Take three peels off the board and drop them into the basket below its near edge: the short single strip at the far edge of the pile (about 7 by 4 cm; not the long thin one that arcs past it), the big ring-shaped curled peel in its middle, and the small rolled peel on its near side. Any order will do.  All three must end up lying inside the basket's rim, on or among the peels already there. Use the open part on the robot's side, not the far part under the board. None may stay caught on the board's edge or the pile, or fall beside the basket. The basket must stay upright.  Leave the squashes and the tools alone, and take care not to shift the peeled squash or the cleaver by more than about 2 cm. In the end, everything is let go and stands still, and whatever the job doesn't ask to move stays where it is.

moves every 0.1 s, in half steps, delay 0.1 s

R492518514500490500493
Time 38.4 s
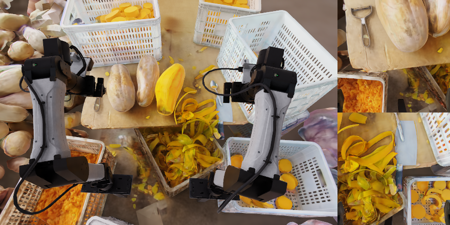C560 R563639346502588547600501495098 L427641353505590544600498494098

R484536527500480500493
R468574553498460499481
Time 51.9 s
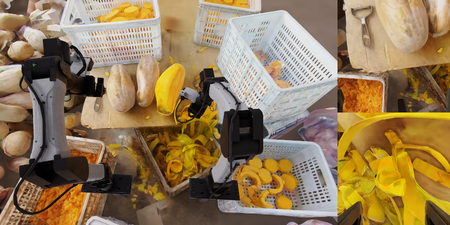C560 R529692362473595515549500587061 L427641353505590544600498494098

R479580500
R477580500
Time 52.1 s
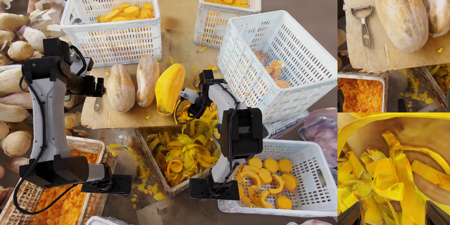C560 R528696362473595515549500587061 L427641353505590544600498494098

R478566504
R485542508
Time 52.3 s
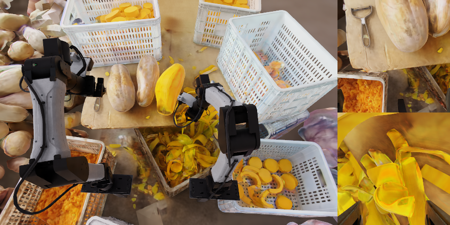C560 R527702361473595513548502588061 L427641353505590544600498494098

R490530507
R496522501499504498495
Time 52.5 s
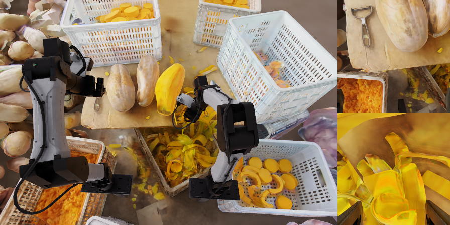C560 R525704363473595514548501588061 L427641353505590544600498494098

R499520496497504497495
R500518492495504496492
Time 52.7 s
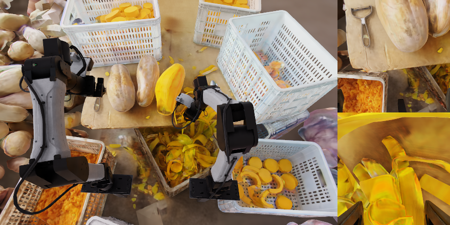C560 R525705364472595515548500588059 L427641353505590544600498494098

R501516490495504496492
R501516488495504496492
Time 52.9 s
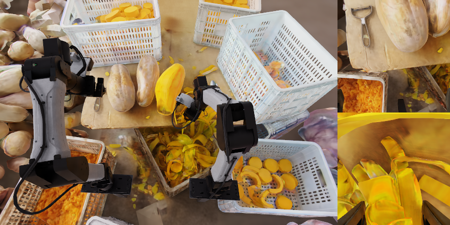C560 R525705364472595516548500588053 L427641353505590544600498494098

R499516487495504496492
R501514490495504496492
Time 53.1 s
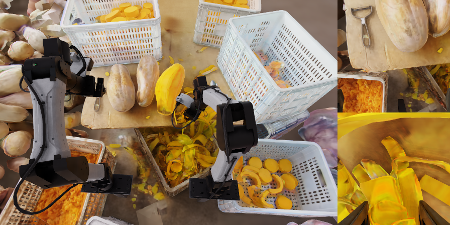C560 R525706363472595515548500587047 L427641353505590544600498494098

R502510494497502497492
R502504499499502498492
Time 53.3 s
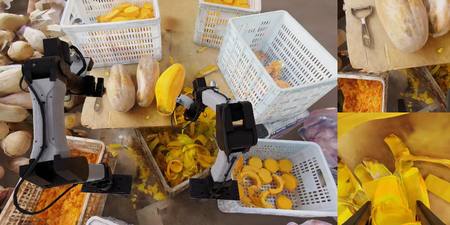C560 R525707363473595514549501587042 L427641353505590544600498494098

R502502499501502498492
R502502499501500498492
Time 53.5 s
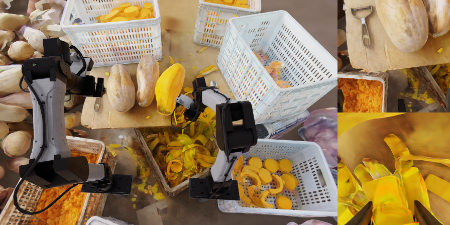C560 R525707363473595514550501587039 L427641353505590544600498494098

R502502499501500498495
R502502499501500498495
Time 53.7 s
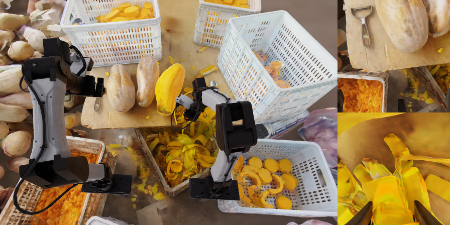C560 R525707363473595514550501587039 L427641353505590544600498494098

R502502499501500498506
hold
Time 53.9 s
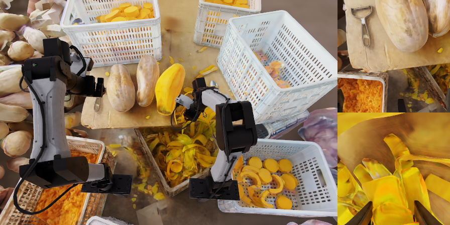C560 R525707363473595514550501587039 L427641353505590544600498494098

R502482499
R501464498
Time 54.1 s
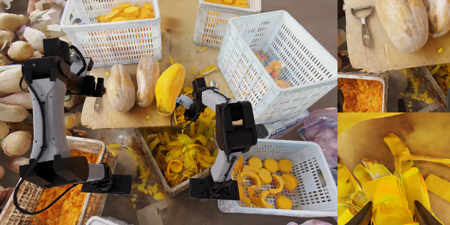C560 R525707363473595514550501587039 L427641353505590544600498494098

R495430488
R490398476499500498500
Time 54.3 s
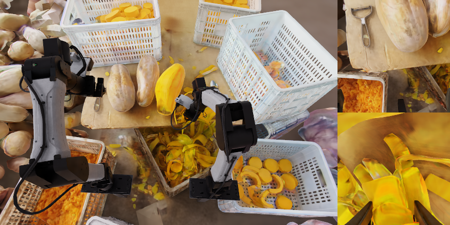C560 R525707362474596514550501587039 L427641353505590544600498494098

R466402436497500495500
R443420401498500493500
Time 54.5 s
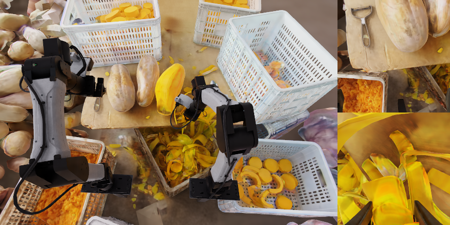C560 R524702360476596513550501587039 L427641353505590544600498494098

R430460366493500490500
R432494352489504488500
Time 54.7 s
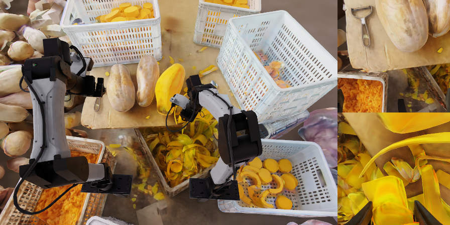C560 R518696353478597513547498588039 L427641353505590544600498494098

R437530368489510488500
R440550389493514490500
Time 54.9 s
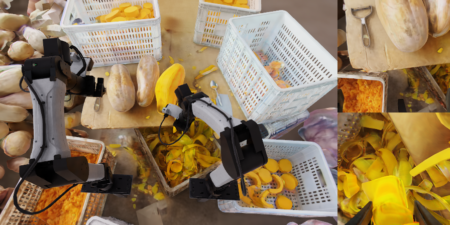C560 R512697340482598509544500590039 L427641353505590544600498494098

R443580430498516493500
R441602465503516497500
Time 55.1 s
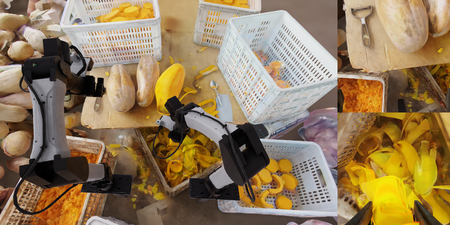C560 R508703328487599504544502590039 L427641353505590544600498494098

R444622501506516502500
R445634520507512504500
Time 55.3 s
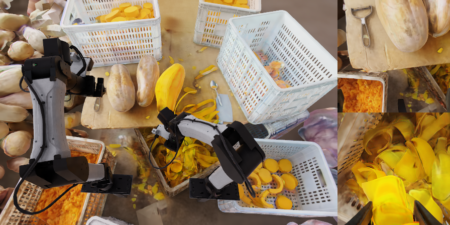C560 R505713323491600502545502589039 L427641353505590544600498494098

R445616532512510510500
R441596539513506514500
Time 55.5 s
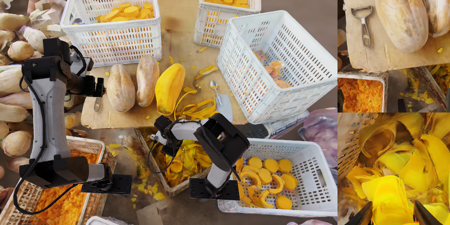C560 R503725321495600500547502588039 L427641353505590544600498494098

R445562541514504516500
R452542536512504516500
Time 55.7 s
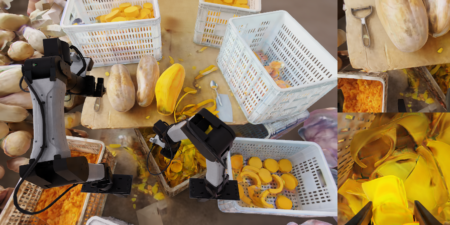C560 R501734322495600501549502587039 L427641353505590544600498494098

R462516531511502513524
R471502523507502510524
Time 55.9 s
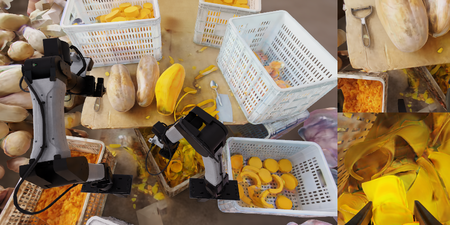C560 R499738324493600503549501587043 L427641353505590544600498494098

R477494516506500508515
R482494512505500505500
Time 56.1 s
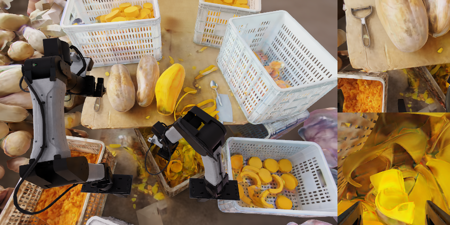C560 R498738325491600505550500587062 L427641353505590544600498494098

R485494508
R487496509
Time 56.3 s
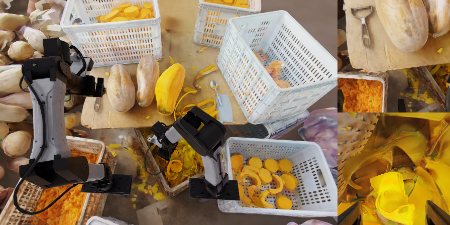C560 R497738325491599506550500587062 L427641353505590544600498494098

R490496507
R492496506
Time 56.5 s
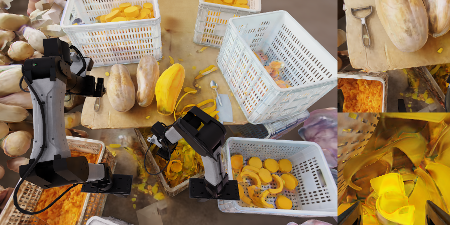C560 R497738326490599506550499587062 L427641353505590544600498494098

R492496506
R495496505
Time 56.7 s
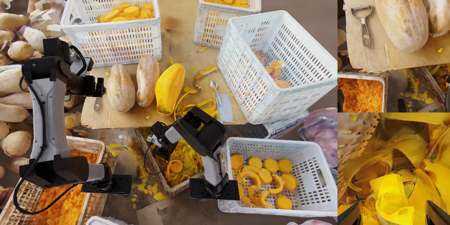C560 R497738326490599506550499587062 L427641353505590544600498494098

R495498503
hold
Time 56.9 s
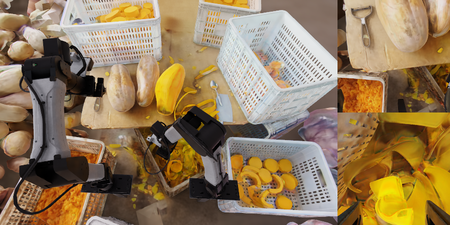C560 R496738327490599507550499587062 L427641353505590544600498494098

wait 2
R506476502499500502500
R511450505501500504500
R524398511504500509500
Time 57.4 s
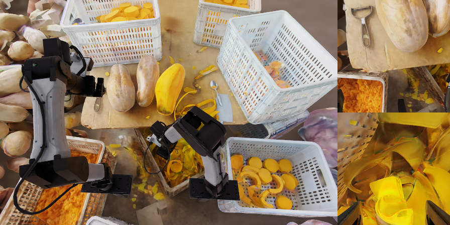C560 R496737326490599507550499587062 L427641353505590544600498494098

R531350515508500515500
R542328514508498517495
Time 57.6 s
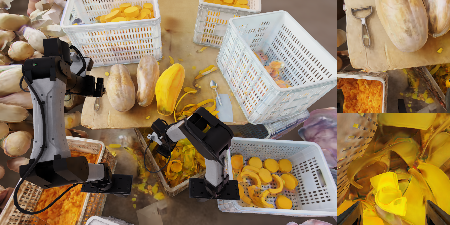C560 R497729328487599510551499586062 L427641353505590544600498494098

R549328503503494513495
R561346511499492510492
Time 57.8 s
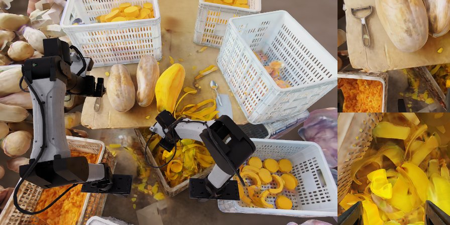C560 R499714332480597516553497585059 L427641353505590544600498494098

R573360521497492510495
R593394545497490510500
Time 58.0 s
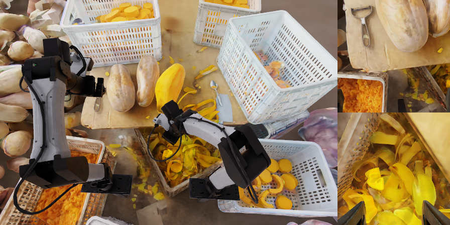C560 R503701336476595519554497584054 L427641353505590544600498494098

R600420566499488512500
R601458585499484512500
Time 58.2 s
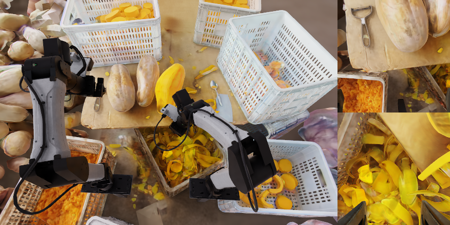C560 R511692342474594521557497582053 L427641353505590544600498494098

R593484597500480515500
R587502605502478515500
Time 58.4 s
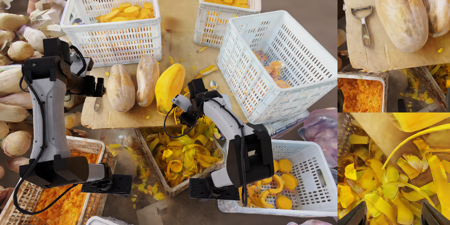C560 R521688352473594522558498581053 L427641353505590544600498494098

R585502611505478518500
R581498618509480519500
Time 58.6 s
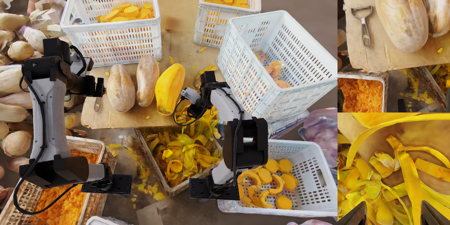C560 R530689362470593521558500581053 L427641353505590544600498494098

R579496624513480520500
R566504629513482520500
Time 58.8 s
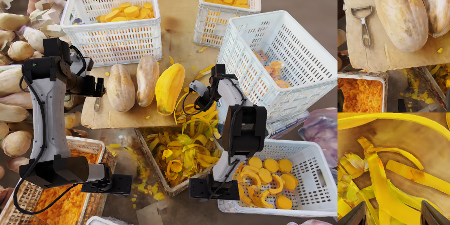C560 R538690373467591523557500582053 L427641353505590544600498494098

R555514630511484522500
R526526615509486521500
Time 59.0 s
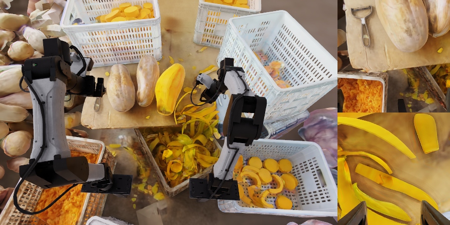C560 R546691385463589526556499583053 L427641353505590544600498494098

R503532599505488520500
R487528561501490517500
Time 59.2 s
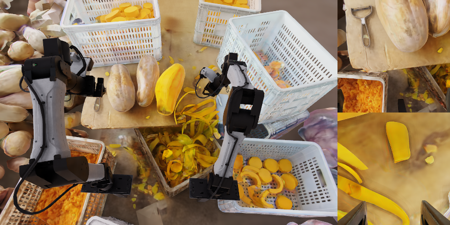C560 R549694397460587528555498584053 L427641353505590544600498494098

R486518542502492515500
R485506515501494513500
